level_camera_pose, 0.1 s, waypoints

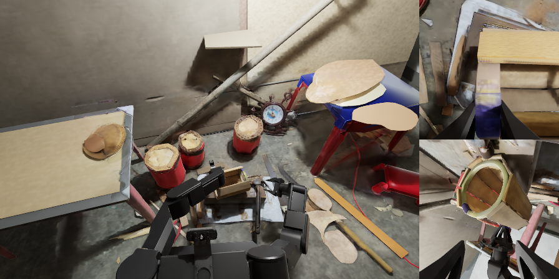R 312 1143 599, -76 47 46, -30 37 -88, 54. L 0 1166 647, -6 97 23, 96 0 28, 24. Camera 1430, -2 76 65, 100 3 0
R578786400424547546470537412054 L500791412494597523596500528024

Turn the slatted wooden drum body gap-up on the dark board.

R578786400424547545470537412055 L500791412494597522596500529048
